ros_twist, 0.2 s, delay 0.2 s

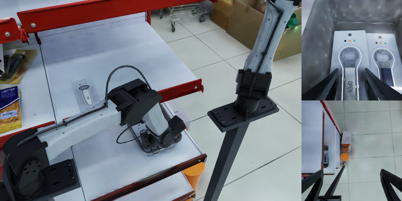R 277 -481 647, 46 0 -89, 0 -100 0, 98. L 255 -95 30, 72 5 -69, 6 -100 -1, 45. Camera -377 169 915, 66 -29 -70, -40 -92 0

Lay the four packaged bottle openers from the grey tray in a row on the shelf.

right_twist: {linear: {x: 0.000, y: 0.000, z: 0.000}, angular: {x: 0.00, y: 0.00, z: 0.00}}
right_gripper: {position: 0.098}
left_twist: {linear: {x: 0.004, y: -0.006, z: 0.001}, angular: {x: -0.04, y: -0.01, z: 0.00}}
left_gripper: {position: 0.046}
